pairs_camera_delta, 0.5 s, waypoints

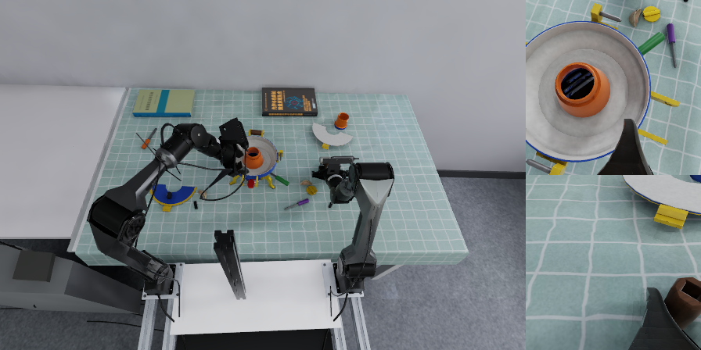R 260 -41 1138, -1 -50 87, 100 -2 0, 35. L -66 -39 876, 52 29 81, 28 83 -48, 58. Camera 968, 2 -52 -85

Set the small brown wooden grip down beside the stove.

R: position x=-1 y=+2 z=-1 rotation rx=+0.7 ry=-1.3 rz=-2.4 grip=+1 | L: position x=+0 y=+0 z=+0 rotation rx=+0.1 ry=+0.1 rz=+0.0
